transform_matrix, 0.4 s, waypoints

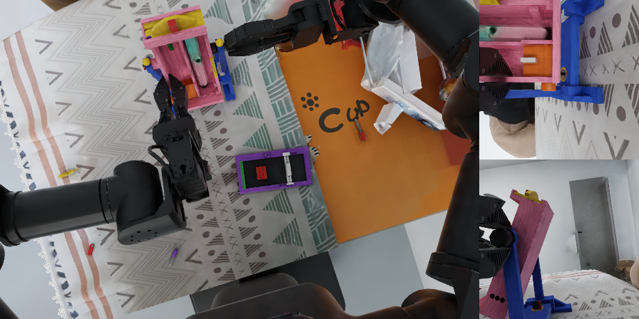R 487 -116 185, 4 100 0, -14 1 -99, 25. L 465 33 139, 87 -5 -49, 5 100 0, 7. Camera 271 -55 808, -1 -1 -100, -31 -95 1
right matrix: 0.990 -0.135 0.042 0.487 -0.041 0.009 0.999 -0.116 -0.135 -0.991 0.004 0.185; gripper: 0.025
left matrix: -0.490 0.054 0.870 0.465 0.027 0.999 -0.046 0.033 -0.871 0.000 -0.491 0.139; gripper: 0.007

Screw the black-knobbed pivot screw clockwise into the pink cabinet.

right matrix: 0.933 -0.355 0.054 0.492 -0.051 0.017 0.999 -0.115 -0.356 -0.935 -0.002 0.185; gripper: 0.000
left matrix: -0.491 0.049 0.870 0.466 0.025 0.999 -0.042 0.034 -0.871 0.002 -0.491 0.140; gripper: 0.000
